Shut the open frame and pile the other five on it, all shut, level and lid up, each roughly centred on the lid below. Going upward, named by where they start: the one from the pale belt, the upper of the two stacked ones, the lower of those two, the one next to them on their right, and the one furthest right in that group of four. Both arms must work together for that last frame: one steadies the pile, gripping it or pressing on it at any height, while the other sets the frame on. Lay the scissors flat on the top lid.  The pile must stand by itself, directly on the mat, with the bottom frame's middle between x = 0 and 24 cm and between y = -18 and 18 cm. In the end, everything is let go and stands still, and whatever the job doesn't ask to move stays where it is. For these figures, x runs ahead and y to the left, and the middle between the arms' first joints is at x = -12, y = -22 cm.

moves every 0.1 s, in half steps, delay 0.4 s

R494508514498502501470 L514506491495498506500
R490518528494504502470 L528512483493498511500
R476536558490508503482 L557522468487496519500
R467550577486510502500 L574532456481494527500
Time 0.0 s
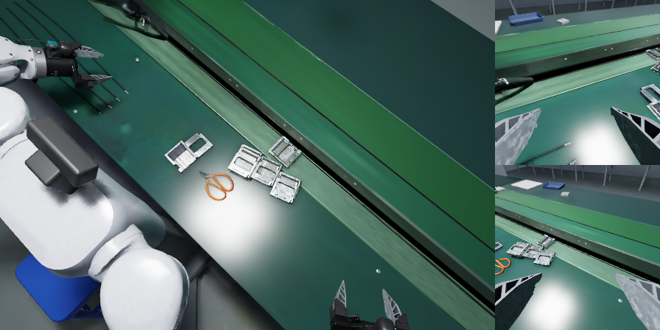C573 R562679239516559579598503478082e477631170 L398710388573559534544498410082e321625310

R453560598483510505500 L596532443478496530500
R450566610481514506500 L601534442478496530500
R445568620481512506500 L607532440478498530500
R445564621483510505500 L606534438478498532500
R445564621483510505500 L607534440478498532500
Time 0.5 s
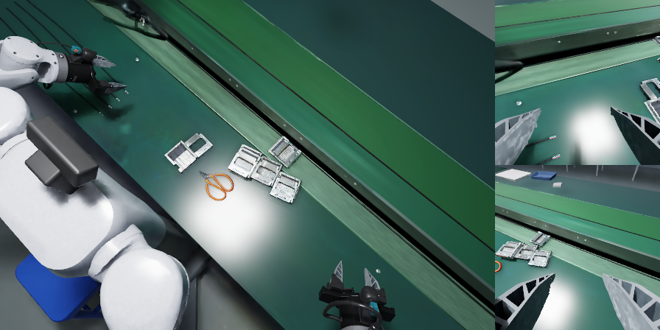C573 R559687251523565572595501469053e477631170 L407716381558575531551496414082e323626318

R446564623480508504500 L605536440476500532500
R445564626480508504500 L604536445478498532500
R443564626480508504500 L603534447480498531500
R443566626480506504500 L602536445478498532500
R445566626480506504500 L602536450478496532500
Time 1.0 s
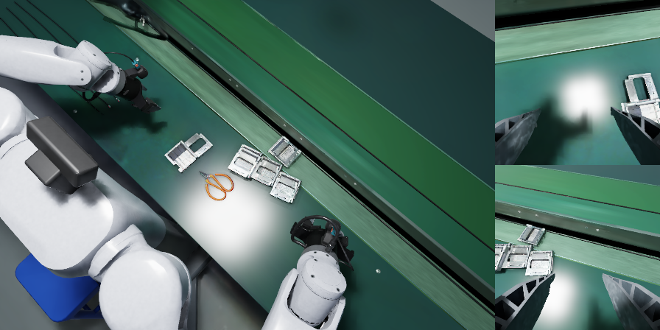C573 R549704277531578555588499453053e494635176 L430727367530594516560494420082e340635352

R445570621478508505500 L595536454480494531500
R443572622478508503500 L587534456482494529500
R446570623480508502500 L563526466488496521500
R444570624480508504500 L544518478493498513500
R450562610482508503500 L520510490497500505500
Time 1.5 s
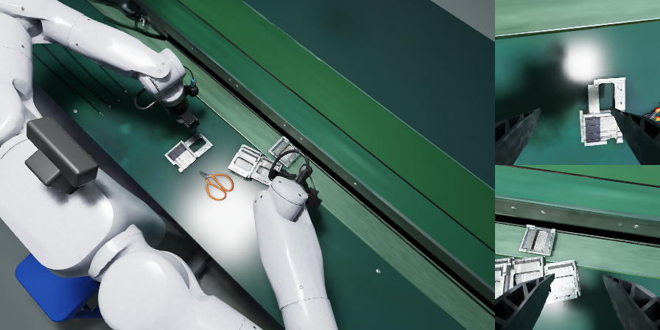C573 R538720305533587536580494441053e527636210 L453736353500600495567497426082e383640376

R455554598484508503500 L509502495
R468538566490506501500
R475526548494504502500 Le497512499
R488514521 Le497512499
R494506508
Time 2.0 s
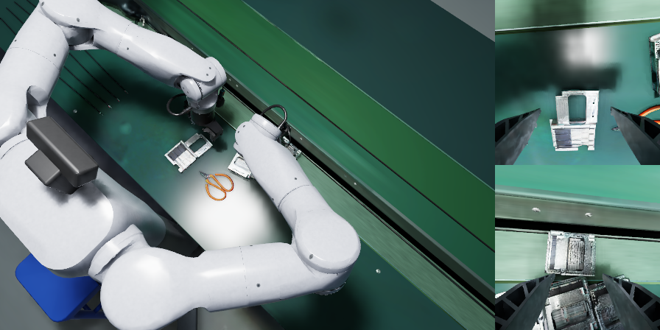C573 R528737332534593516573485434053e533642255 L465741347487598487569500428082e405644376

hold
hold
hold
hold
hold
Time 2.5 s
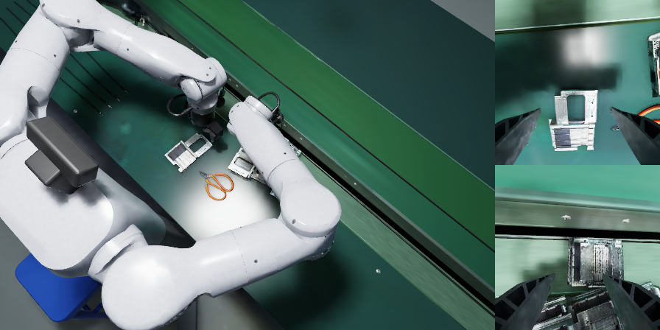C573 R524741340533594511572483432053e529646267 L465741347487598487569500428082e405646375

R498506492512496486500 L497518499495500506500
R493512485527494473500 L495534497490500509500
R482524468532490469500 L496548493491498511500
R482526464536490466500 L495554491491498511500
R486534467534492467500 L495544489494500508500
R489540472530492470500 L495530491
R501540491516494485500 L498514494e494522495
R511540503 L499504496e491518497
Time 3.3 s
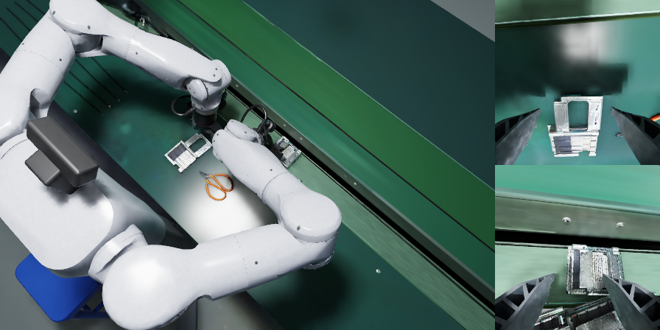C573 R524742339551580533571483432053e530650264 L464747347481597482569500428082e408649374

R519520513
R513512509
R506506505
R503504501e497496511 L500502500
R498502501500500500460e497494511 L500502500500500500483
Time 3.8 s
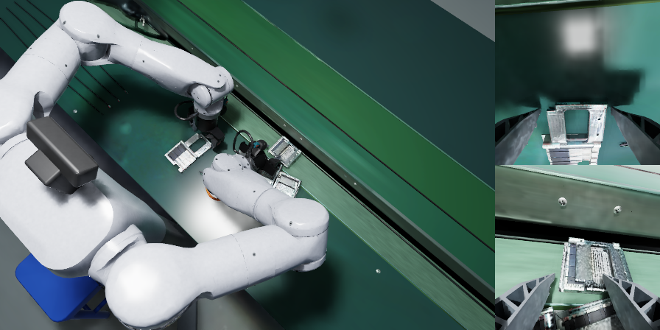C573 R525750337561563548571483432053e527658263 L463752346479596480569501428082e409654372

R501498504499500498460 L500500500498500501483
R501498502499500498462 L502498499501500497490
R503498501500500500469 L502496499505500494500
R503488501500500500469 L502488499512500486500
R503476501500500500469 L500482500519500480500e453494510
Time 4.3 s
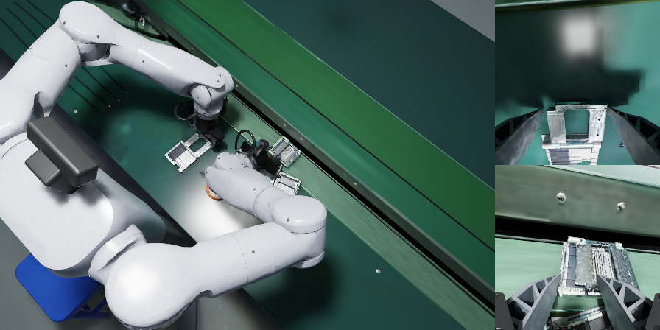C573 R526751338561563547571483432035e527658264 L463753346479596480569500428073e409654372

R501460502 L500478500519500480507e455494510
R503452501 L498482494514500483500
R503456503 L498490494507500489500
R503466503 L499496496
R503482501
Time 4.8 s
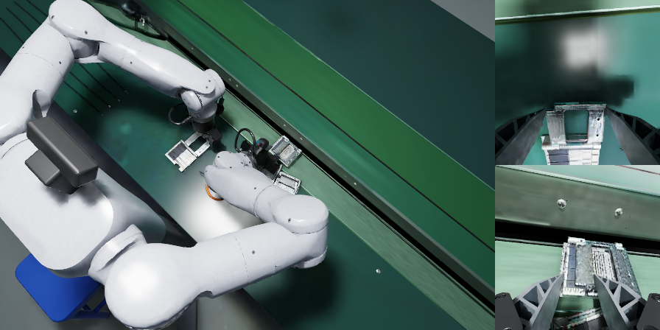C573 R526749338561564547571482432032e527656264 L464750346489599491569501428070e404653374

R501492504
R501496502
R501496502
R501496502
R501496502
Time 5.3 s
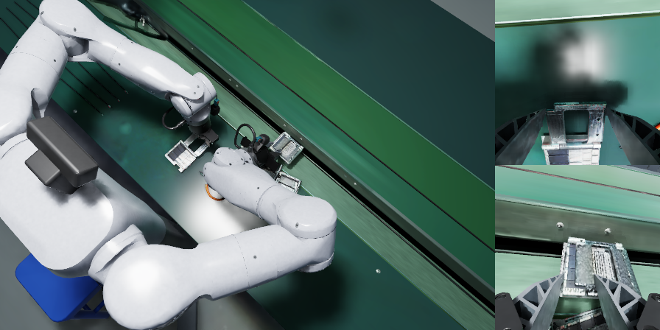C573 R526742338561564547571482432032e529652263 L463749346495600495570500428070e399653375

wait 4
R484498501500486500490 L501494504508504491500
R468496504500470500490 L504488507517506482500
R449494499500452500490 L507480510527510471500
R439490498499442498490 L510476512534514460500
R436490495497440499490 L506474513535518456500
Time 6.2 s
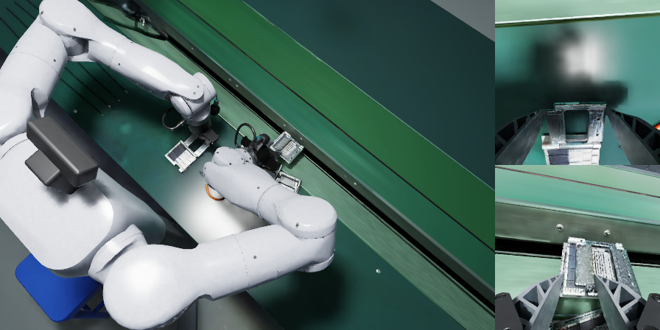C573 R526741338560563549572483433032e530651262 L464748346497600497569500428070e398653375

R436490497497440499490 L501478510533522456500
R439488498499438498490 L498484513531520457500
R437488499500438500490e509466474 L493488513527520458500
R439488498500440500490e507468481 L488490514526520456500
R441488497499440498490 L484492517526518454500
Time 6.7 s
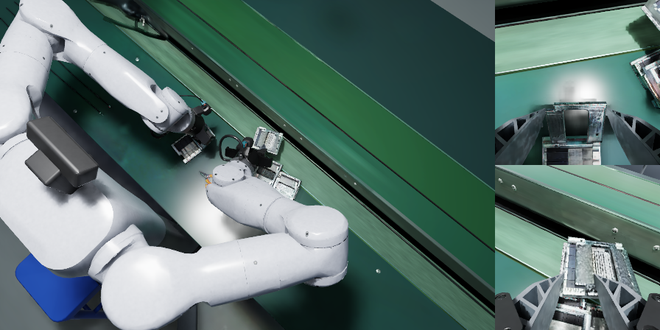C573 R510739340531563571595483474032e533644257 L468742351531592523560500420070e387651375

R458492498499454498490 L477502513524514455500
R471494503501468497490 L475506514522512456500
R486498502501484497490 L470516505521510454500
L466518500523504451500
L465528488515502468500
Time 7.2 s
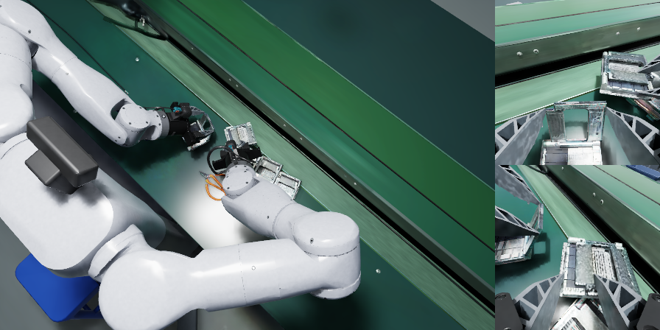C573 R492736340488564576594483528032e534636253 L470736356573559535543500410070e372653372

L469528482507500481500
L476518489503500491500
L477518488
L478520490
L478524490e483512486
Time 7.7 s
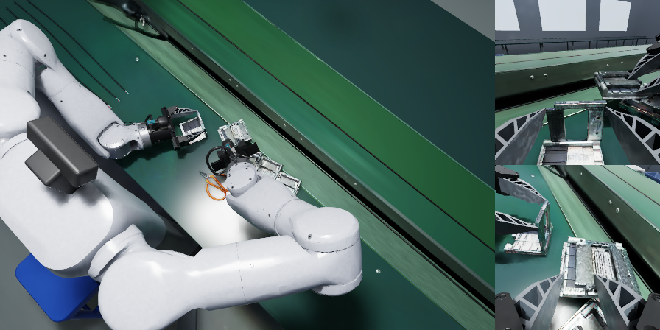C573 R489735340481563575591482538032e534634255 L464737356591520537538501407070e369662367

L478528490e483514486
L476530489
L479528492498500507500
L484526495498498507500
L486522496498498507500
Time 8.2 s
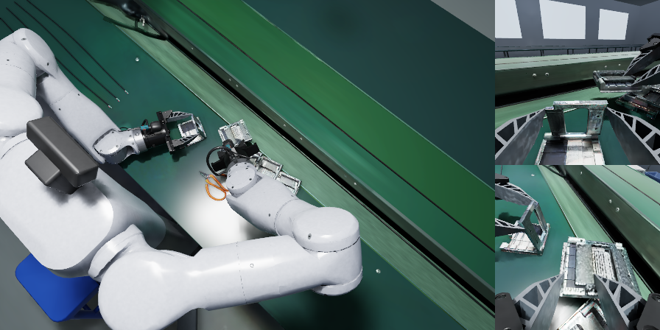C573 R489736340481563575591482538032e534634255 L460739354592515537538500407070e368666365

L488520495497500509500
L492514496498500507514
L496504499501500502513e486500494
L486490496501500502509e474492491
L473480494
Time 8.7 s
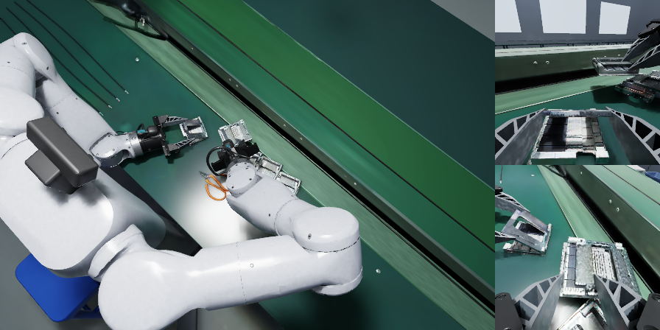C573 R489736340481563575591482538032e534634255 L456744353591520537538500408070e366667364

L453462483
L435450478499498503500
L411452475495498510500
L403454476494498514500
L405458477495498516500
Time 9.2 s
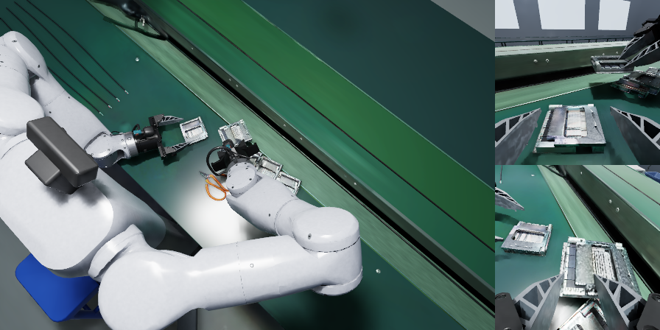C573 R489736340481563575591482538032e534634255 L452742351591522536537500407082e361664362

L414460478496498514500
L435472486497498509500
L456484493498498507500
L480492496
L491498499
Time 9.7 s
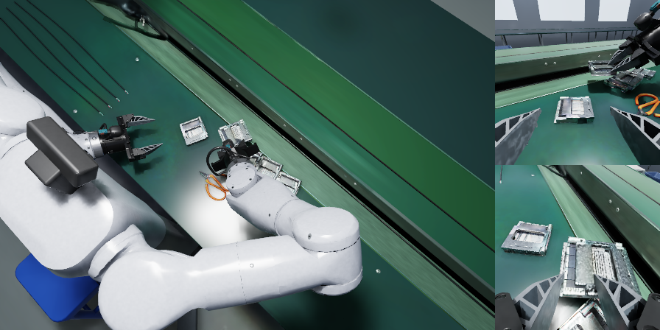C573 R489736340481563575591482538032e534634255 L432729344589530535537500407082e345647358

hold
hold
hold
R485502505
R469504508
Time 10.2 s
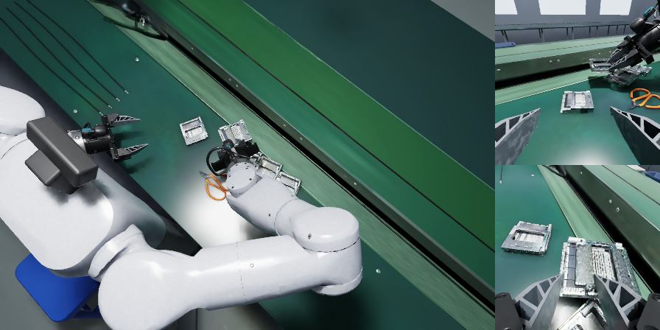C573 R489736340481563575591482538032e534634255 L425726342587534536538500407082e339639354

R433510514
R409514518
R381518522
R369522524
R375524522e460570560
R393524518e460568548
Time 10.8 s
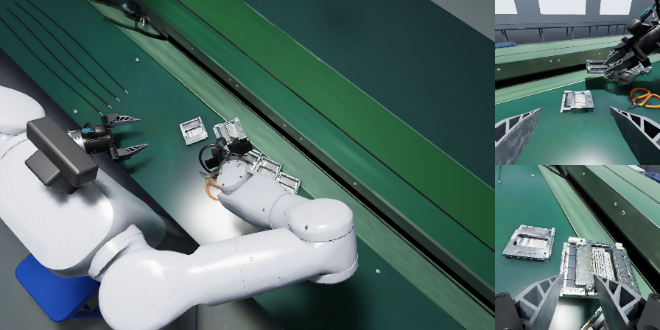C573 R482737343483563576591480537032e532637260 L424726342587534535538500407082e339639354

R436528509
R465532502
R491524499
R495516497
R497508497498500501521
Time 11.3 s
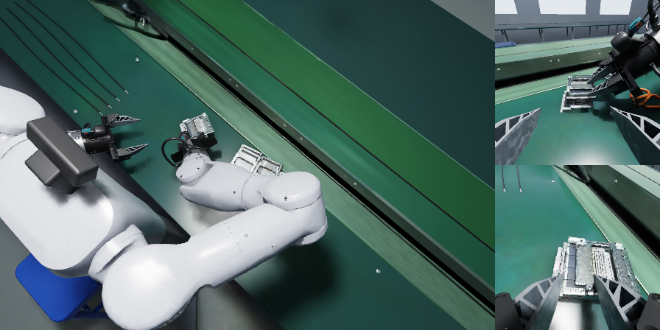C573 R457742348482563575591481538032e525650274 L424726342587534535538500407082e339639354

R497504497498500501521
R497502497500500500518
hold
R497504497
R499502498
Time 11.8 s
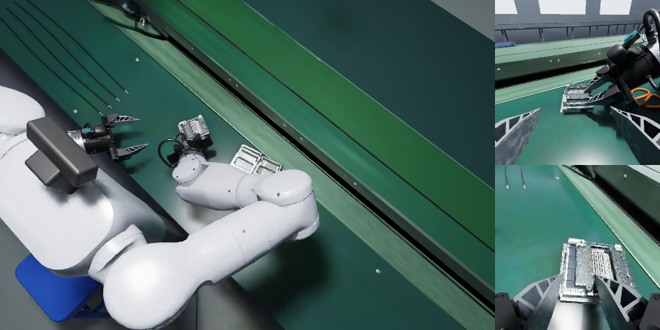C573 R455745349481563575591482538042e522654276 L424726342587534535538500407082e339639354

hold
hold
hold
R504490486
R508478472
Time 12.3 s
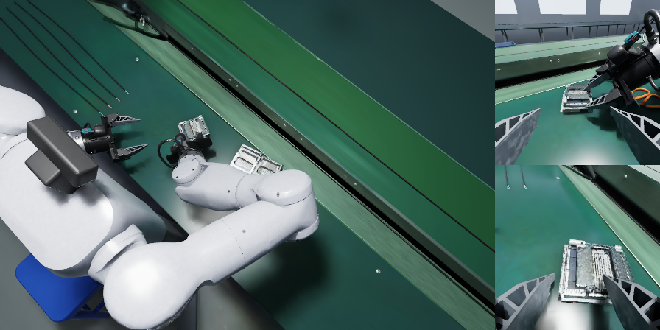C573 R454746349481563575591482538052e523653276 L424726342587534535538500407082e339639354

R550472464485486498500
R587474465471472494500
R636470481465466488500
R648472484460460487500
R660472490460458485500e501404483
R658474489460458485500e488434510
R644478491462462486500
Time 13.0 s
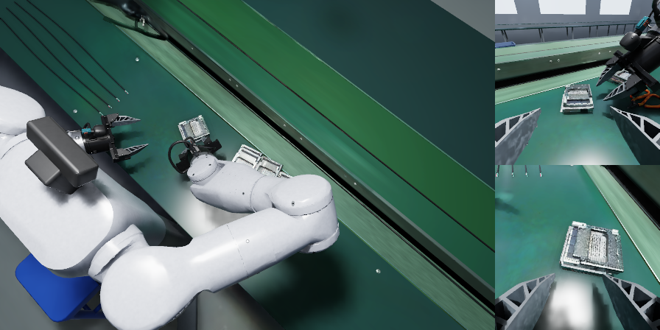C573 R463742339470575560583489555052e528641271 L424726342587534535538500407082e339639354

R627482492465464488500
R587488498476474491500
R559494503487484491500
R523498501493492498500
R509500501
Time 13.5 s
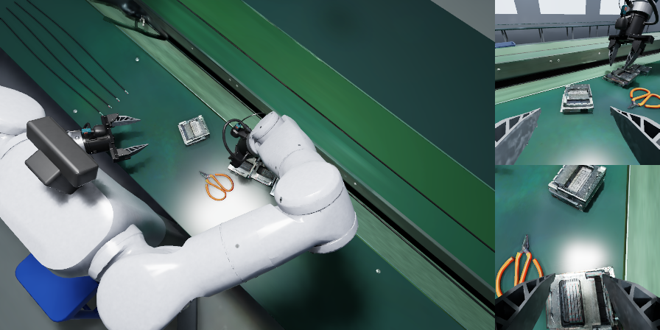C573 R496738332462592513555511582052e528622271 L424726342587534535538500407082e339639354

hold
hold
hold
R496516499
R491530499
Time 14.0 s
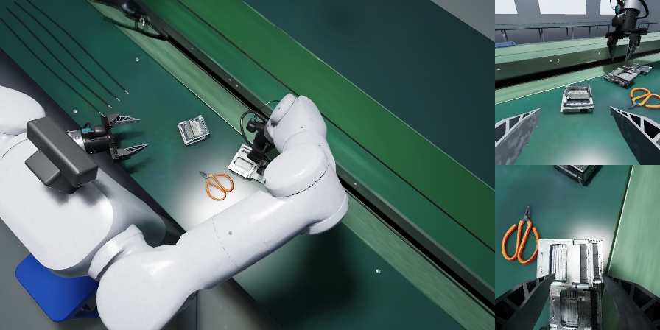C573 R507736331465594500547518586052e524622277 L424726342587534535538500407082e339639354

R486542496
R484546496
R486538496
R491526497
R496514499
R498506501
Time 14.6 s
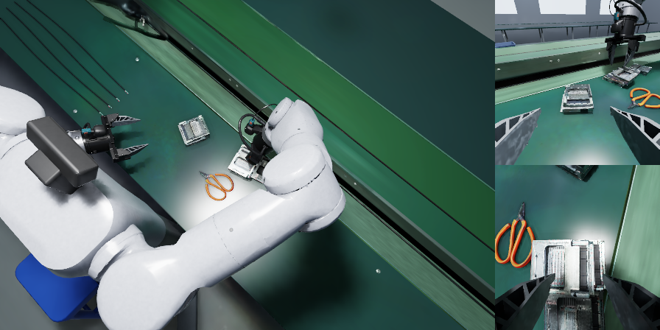C573 R505742331465594501548517586052e524625278 L424726342587534535538500407082e339639354

R500502500501498497460
R502500499501498497460
R500500500500500500462
R503498501500500500469
R501486502500500500469
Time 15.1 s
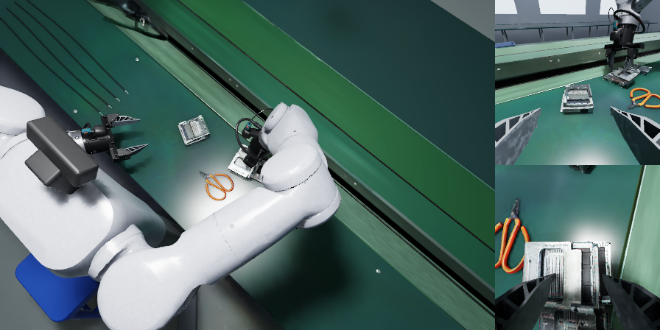C573 R503747331465594500547518586045e523628280 L424726342587534535538500407082e339639354

R500472500500500500469
R501466502
R501468504
R501480504
R501490504
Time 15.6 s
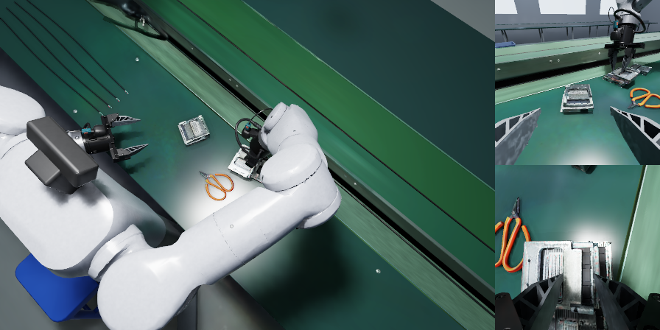C573 R503746331465594500547518587032e523628279 L424726342587534535538500407082e339639354

R499496503
hold
hold
R501498504
hold
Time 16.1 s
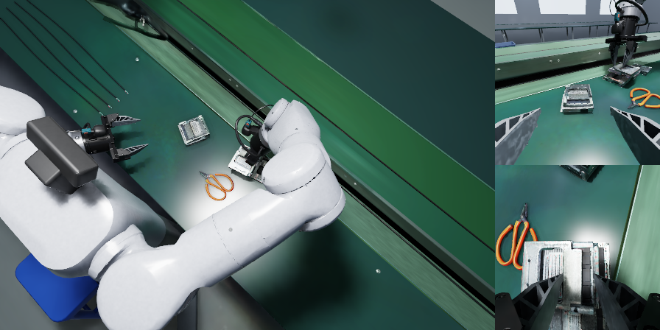C573 R503741331465594500547517586032e524624278 L424726342587534535538500407082e339639354

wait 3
R486496509500510500490
R474494516500520500490
R447488531500534500490
R430484545500548500490
R410480553501552502490
R400482556501554502490
R390494557499542503490
R384502559499528503490e477552541
R395510553499518503490e472554544
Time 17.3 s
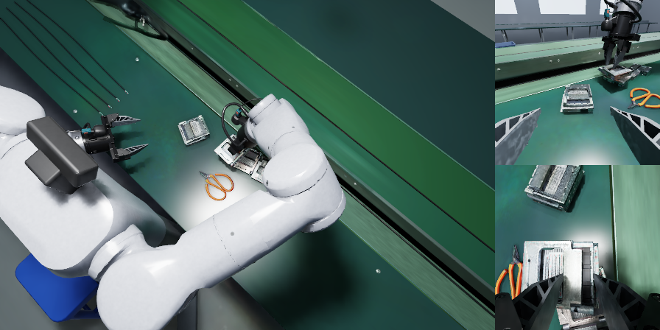C573 R493738339468594511572516567032e524624278 L424726342587534535538500407082e339639354

R407514545499514504490
R445524525501508502490
R471530509
R492526500
R497518499
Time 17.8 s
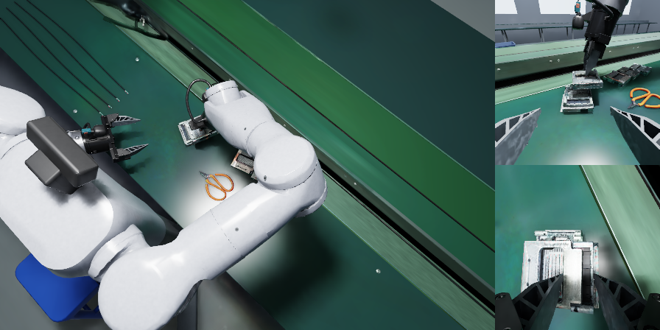C573 R469737355473594521590517540032e520632284 L424726342587534535538500407082e339639354

R497510497498500501521
R499506496497500499521
R497504497499500498518
R497504499
R497502497
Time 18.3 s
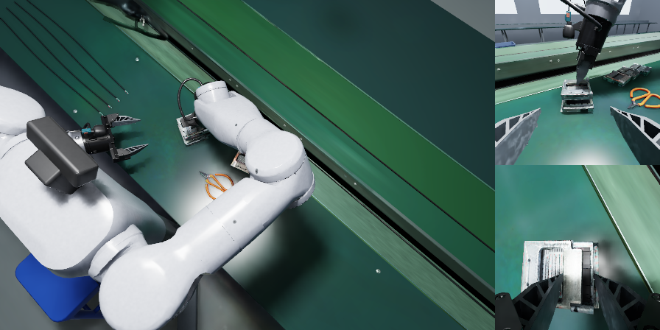C573 R464741357473593523591517538033e517637288 L424726342587534535538500407082e339639354

R497502497
R497502497
hold
hold
R505486496
R510470493
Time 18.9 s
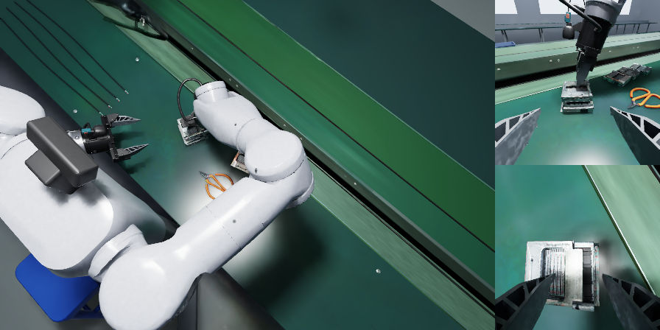C573 R464742357473594522591517538052e517637288 L424726342587534535538500407082e339639354

R545464482500486500500
R575468471502472499500
R611486460501462497500
R623498452501454497500
R633510451501452496500
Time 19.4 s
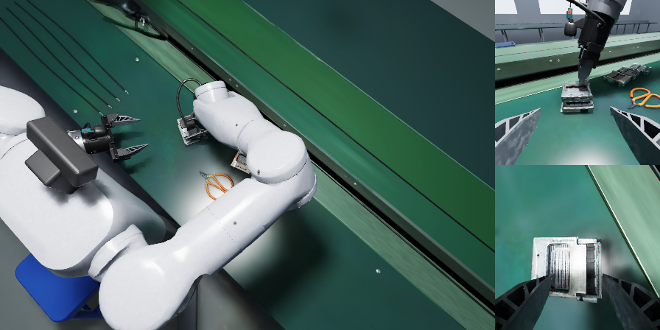C573 R464739355472594521590518541052e518635287 L424726342587534535538500407082e339639354

R631516451499452498500
R617518458499458498500
R603518462501464496500e509516489
R569514472499476498500e508516491
R545510482500486500500
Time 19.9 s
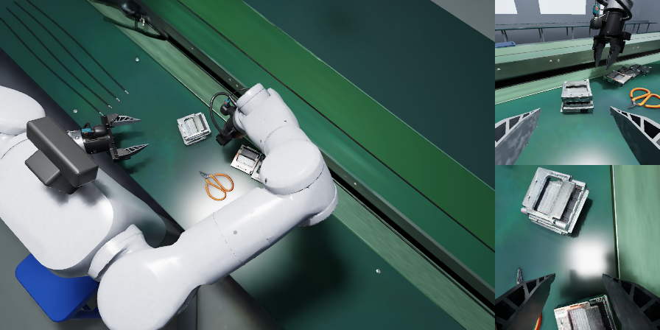C573 R489738343465593508565518574052e523627280 L424726342587534535538500407082e339639354

R523504493500494500500
R510502497
hold
hold
hold
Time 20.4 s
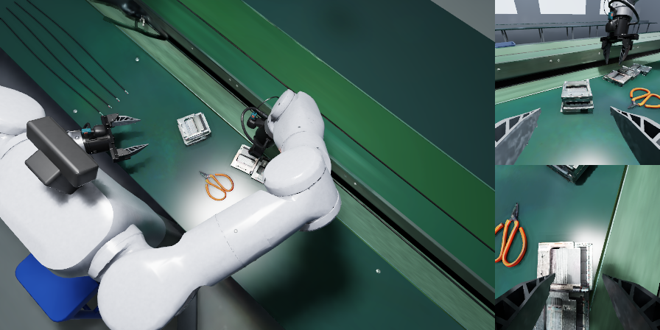C573 R507741336464593500545517588052e524629279 L424726342587534535538500407082e339639354

R497514499
R493530498
R486542496
R484548495
R488538495
R491526497
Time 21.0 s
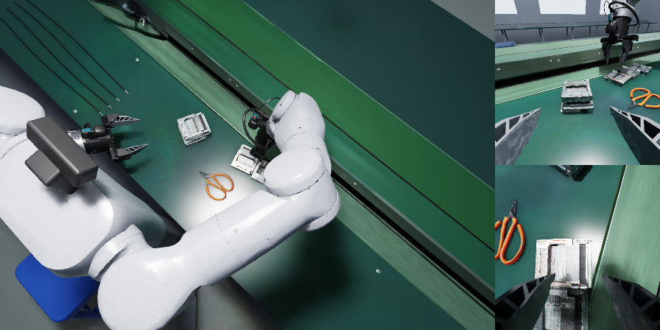C573 R508742336465593500545517588052e524631279 L424726342587534535538500407082e339639354

R496512501
R497506499
R500502500501500497460
R500500500499500498460
R500498500500498500462
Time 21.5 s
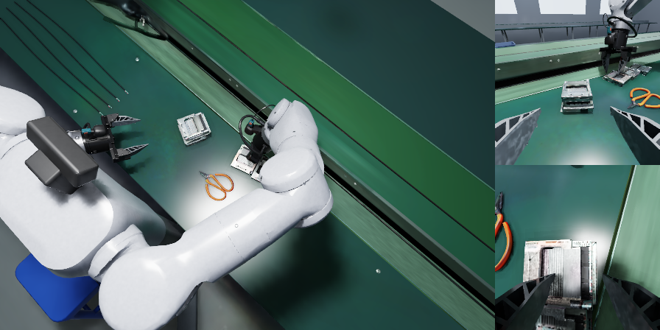C573 R505751335464593499545518588052e523636281 L424726342587534535538500407082e339639354

R503498501500500500469
R503482501500500500469
R503464501499500498469
R503456501
R501458504
